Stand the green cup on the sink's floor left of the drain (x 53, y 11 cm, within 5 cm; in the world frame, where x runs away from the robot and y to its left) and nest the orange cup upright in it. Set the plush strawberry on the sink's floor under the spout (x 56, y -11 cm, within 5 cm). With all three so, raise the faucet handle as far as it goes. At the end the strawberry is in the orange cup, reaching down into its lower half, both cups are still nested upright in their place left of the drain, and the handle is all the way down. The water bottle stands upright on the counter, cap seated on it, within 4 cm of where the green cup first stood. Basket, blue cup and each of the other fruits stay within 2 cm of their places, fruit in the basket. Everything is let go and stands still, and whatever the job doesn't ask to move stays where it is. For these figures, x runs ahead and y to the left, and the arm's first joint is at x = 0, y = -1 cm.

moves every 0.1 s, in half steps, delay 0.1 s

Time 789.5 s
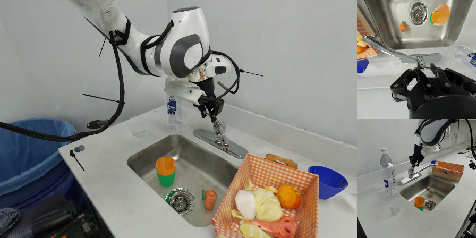C529 R526583396523595520434500575040e439474303

R541466539507498493490
R541468539507496493490
R541470539509496492490
R542468540509496492490
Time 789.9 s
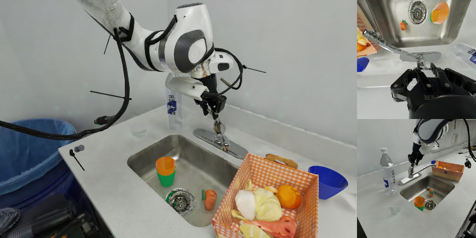C529 R528581398523595520435500576040e440475304

R542470540509496492490
R543468542509496492490
R543468542509496492490
R543470542510496491490
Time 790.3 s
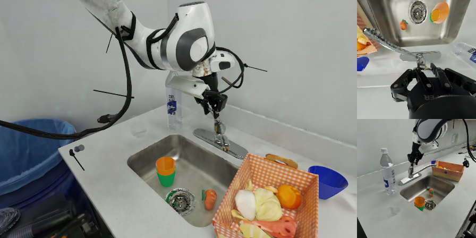C529 R528581398522596519434500576040e440476304

R543470542510496491490
R543470542512496489490
R543470542512496489490
R543470542512498489490
R543470542512498489490
R543470542512498489490
R524482524512498489490
R504496504512498489490
R496502498512498489490
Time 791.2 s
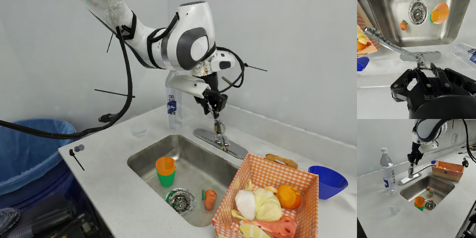C529 R528581398522596518434500575040e440476305

R484514488512498489490
R473524479509498492490
R467534473506498495490
R462544467
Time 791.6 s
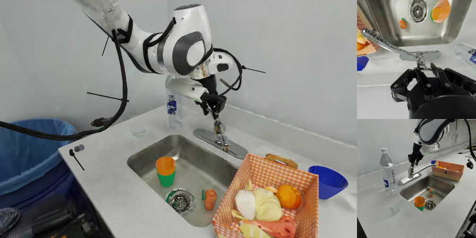C529 R527582398525594522434500575040e439475304

R458552465
R455558462
R455562462
R463554468
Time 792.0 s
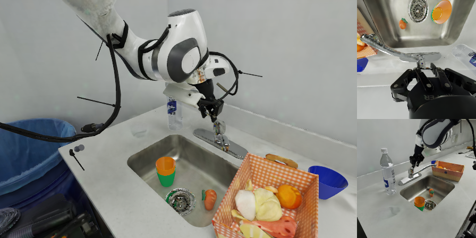C529 R525584396526593524433500575040e438474303

R469550474
R474546480
R477544483
R477546483
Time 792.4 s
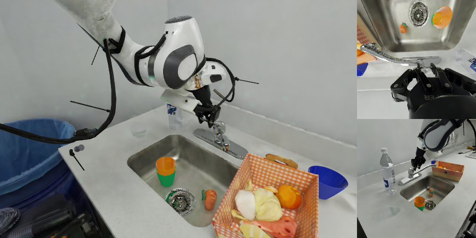C529 R523587393525594523433500574040e437473302

R475550482
R475552482
R475550482
R475550482
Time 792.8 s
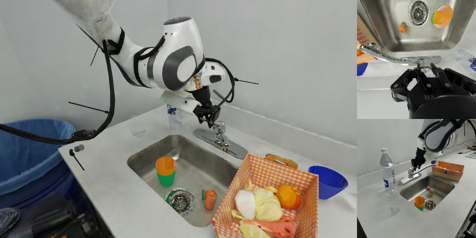C529 R523587393526593524433500574040e437473302

R475550482
R475550482
R475550482
R475550482
R475550482
R475550482
R482530489499500501527
R490510495499500501527
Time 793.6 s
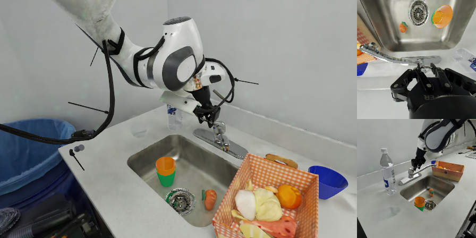C529 R523587393526593524433500574040e437473302

R490510495499500501527
R496506493499502501520
R483498464499504501510
R469492439
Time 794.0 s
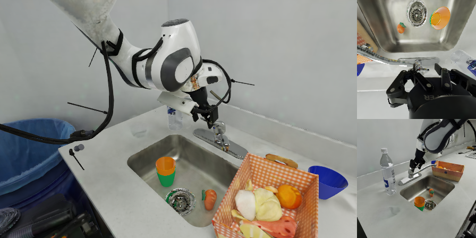C529 R520588395525594524432499573066e437473302

R452488417
R457482420
R460488412502510496500
R463496406503518497500
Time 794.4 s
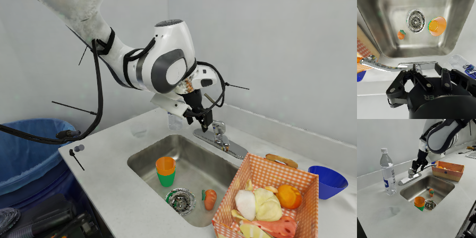C529 R515589390523595523433498574066e433471300

R472508409504532499500
R480514418507544499500
R492518429507552499500
R499520436507554499500
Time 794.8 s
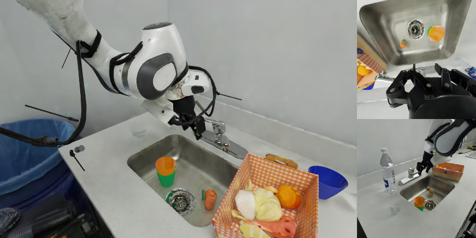C529 R510591382524595521444496583066e428468297

R503524441508554500500
R504528445508554500500
R507530448508554500500
R507534451508554500500
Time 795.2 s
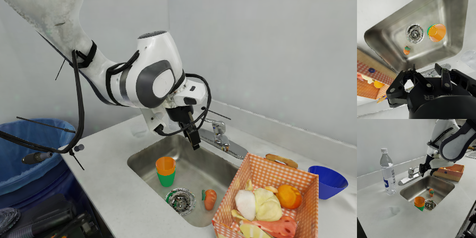C529 R509595375527595516468493595066e428468296

R508538455508554500500
R508542458510554502500
R510544461510554502500
R512544462510554502500
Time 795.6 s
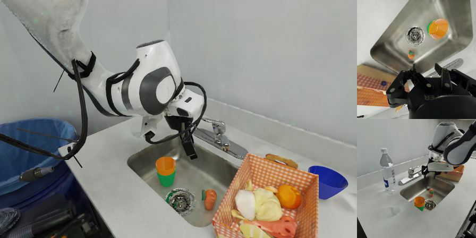C529 R509600370529595511494491599066e429469297

R515552462508550503500
R520558463508546503500
R530572465507530502500
R538584468506518497500
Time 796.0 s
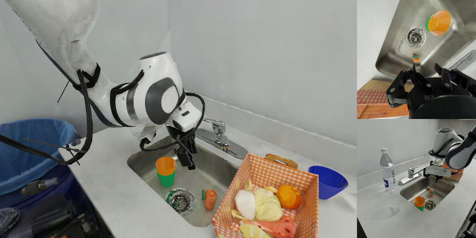C529 R510607366528596506519488598066e433471299

R544588471504510496500
R538572479503506497500
R536564486
R534552490
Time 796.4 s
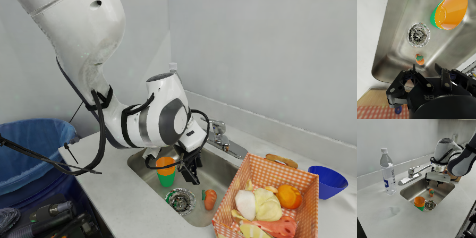C529 R514619362528596505524488596066e440475304

R533544492
R530538492
R526532490
R523526490
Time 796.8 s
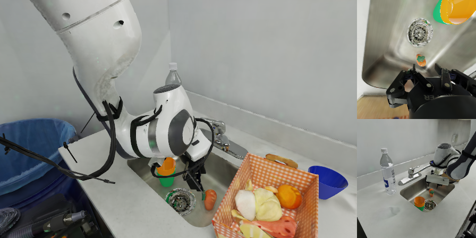C529 R517625361528596505524488596066e445479307

R522522491
R519520491
R519520491
R517520490
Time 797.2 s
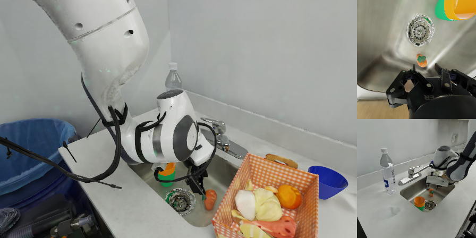C529 R519629361528596505524488596066e447482309

R516516491
R513510491
R510504493
R509502492
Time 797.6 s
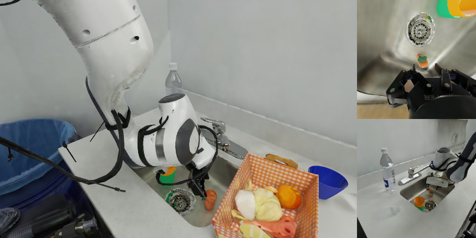C529 R519631361528596505524488596066e449483310

R509500492
R509500492
R509500492
R508500490
R508500490
R508502490
R505502493
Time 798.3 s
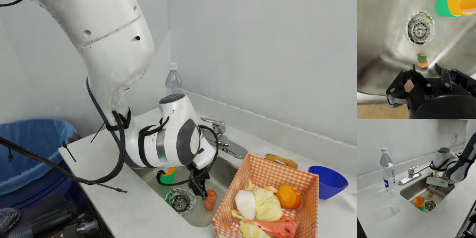C529 R520631361529596505524488596066e449483311

R505502493
R505502493
R505500493
R505500493
R505500493
R505500493
R505500493
R503500494
R500502494
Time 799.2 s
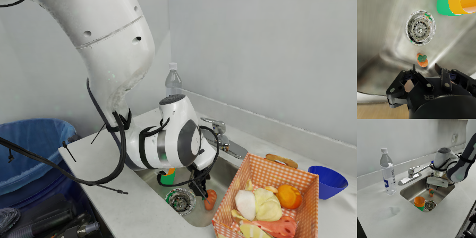C529 R521631360529595506524487596066e449483311

hold
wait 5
R504516499
R509530498
R510532499
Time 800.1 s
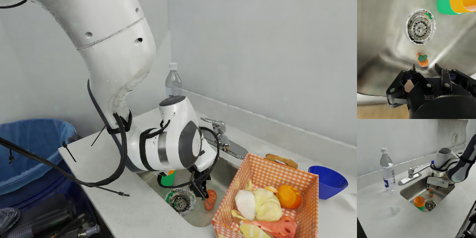C529 R521632360529595506524486596066e450484311

R514536504
R517534509
R516532512
R516524512
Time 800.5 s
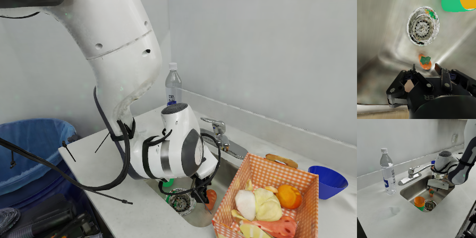C529 R521636359529596506525486596066e452487313

R515520511
R515518511
R515518511
R514518509
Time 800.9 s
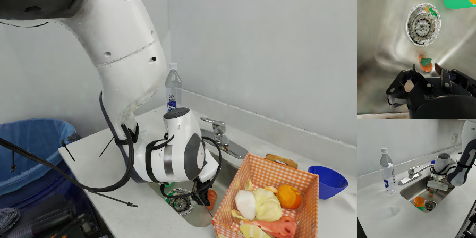C529 R522639359528596506525486596066e454489315

R514520509
R514516509
R511510509
R511504509
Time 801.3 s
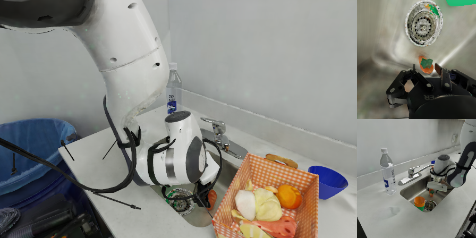C529 R523642359528596506525486596066e455491316

R510500508500498497460
R510500508500500497460
R508500506499500499460
R505500506499500499460
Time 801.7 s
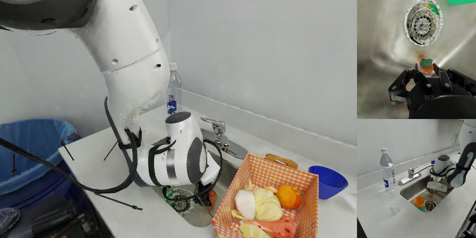C529 R523642359529596507524486596048e455492317

R505500506499500499460
R505500506499500499461
R505500506499500499461
R505500506499500499461
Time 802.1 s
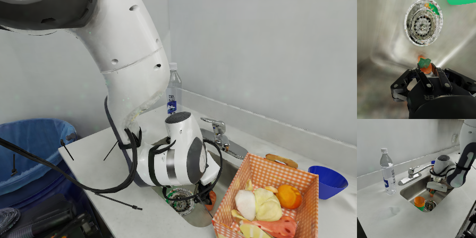C529 R523642360529596507524486596040e455492317

R505500506
R505500506
R506502503
R504502502
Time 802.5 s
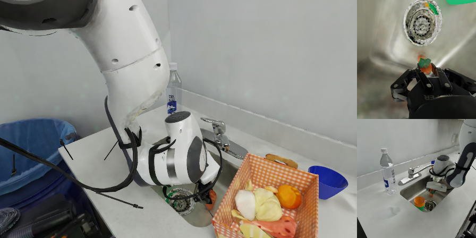C529 R524642360529595507524486596040e455492317

hold
hold
hold
hold
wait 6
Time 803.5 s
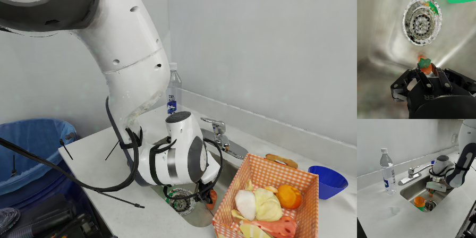C529 R524642361530595506524486596040e455492317

hold
R490458501
R479416503
R467378505
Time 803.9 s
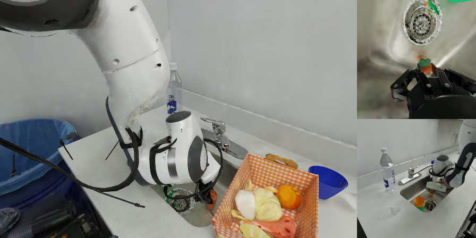C529 R524642361530595506524487596040e454491317

R455348503
R438342503
R423346502
R410378511498484504490
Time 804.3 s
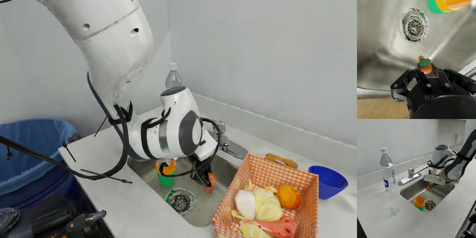C529 R522624365531595506526486596040e446481309

R403410521497474506490
R417444516497474506490
R421470523496470504490
R424486529496468504490
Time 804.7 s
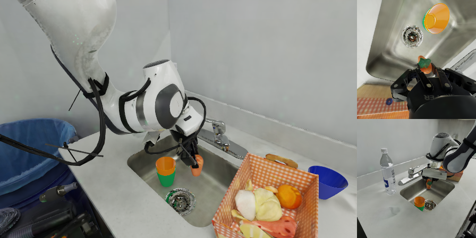C529 R511611371530595508517487598040e436473303

R426494535494468503490
R422496542494466503490
R421496547494466503490
R426496546494466503490
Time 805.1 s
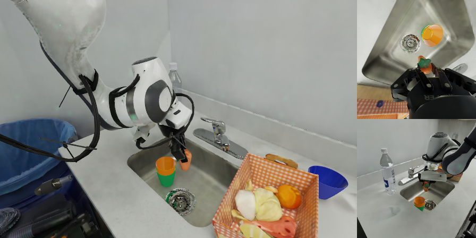C529 R501611378527596510503489599040e434472304

R443496530496474501490
R452498525496478501490
R461498519496480501490
R464498519496480501490
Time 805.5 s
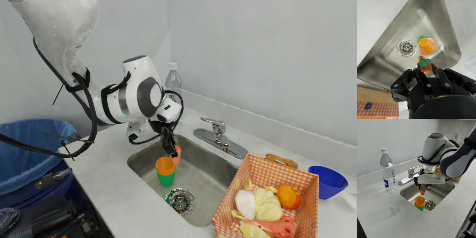C529 R493611385526596511492491599040e432472305

R468498518499482501490
R472498517499484501490
R477498513499486501490
R480500513499486501490
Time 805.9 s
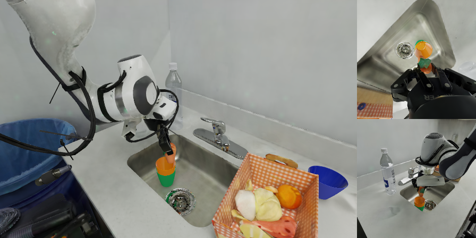C529 R489611388525596512485492599040e432472306

R480500513499488501490
R480500513499488501490
R482502513499488501490
R487502509499490501490
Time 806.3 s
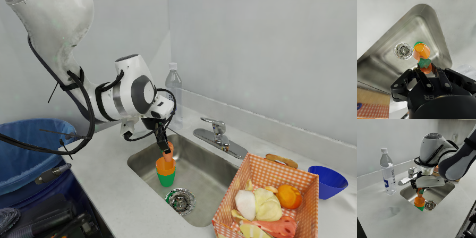C529 R487611390524596512482492598040e431472306

R491502505499492501490
R496500504499494501490
R497500503499494501490
R497500503499494501490
R497500503499494501490
R497500503499494501490
R497500503499494501490
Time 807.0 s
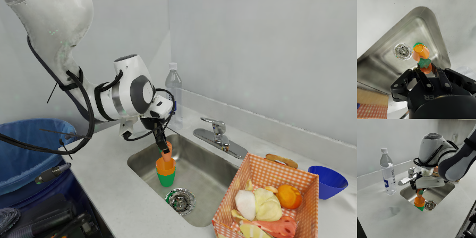C529 R486611390524596512480492598040e431472307

R497500503
hold
hold
hold
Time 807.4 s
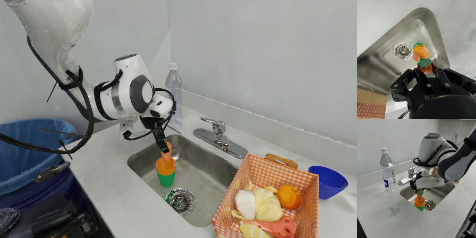C529 R485611391524596512478493597040e431472307

hold
hold
hold
hold
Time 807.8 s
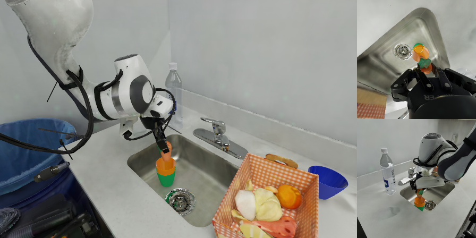C529 R485611390523596512478493597040e431473307

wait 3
R499520499
R499540499
R499558499
R501564501
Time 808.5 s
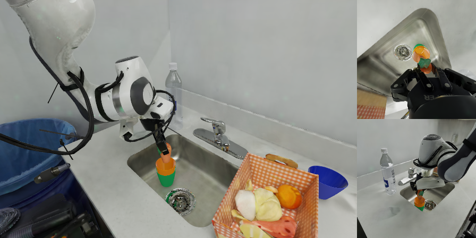C529 R485613390523597511477494597040e432473308

R501554507
R501546510
R502536511
R502530511504502496490
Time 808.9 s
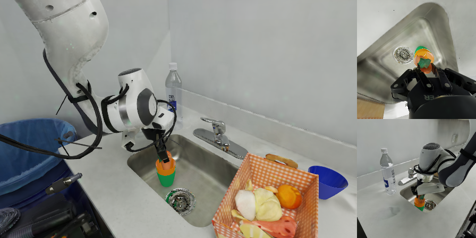C529 R485622389522597511477494597040e436477312

R501526510
R501518510
R500516508
R500516508
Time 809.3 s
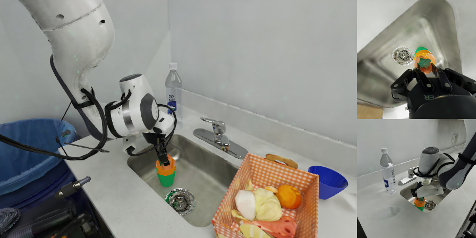C529 R485625389522597510478495597040e438479315

R500518508
R500518508
R500514508
R500508508
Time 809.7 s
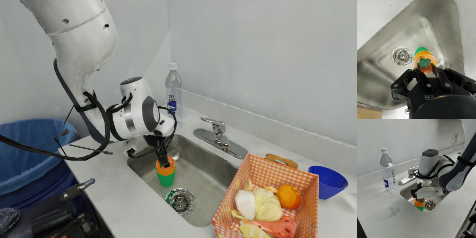C529 R485628389522597510478495597040e438480316

R498502507506500497514
R498500507506500497512
R498500504504500499512
R497500503501502499507
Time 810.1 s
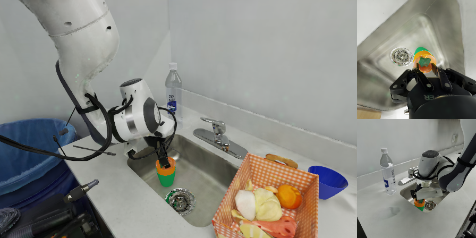C529 R485628390523597512477494597048e439481317

hold
hold
hold
hold
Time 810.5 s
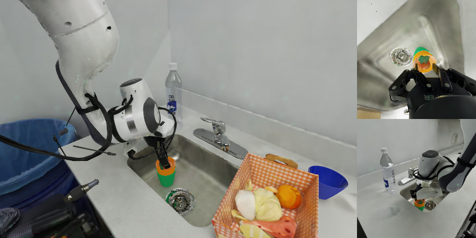C529 R485628390523597512477494597052e438481317

hold
hold
hold
hold
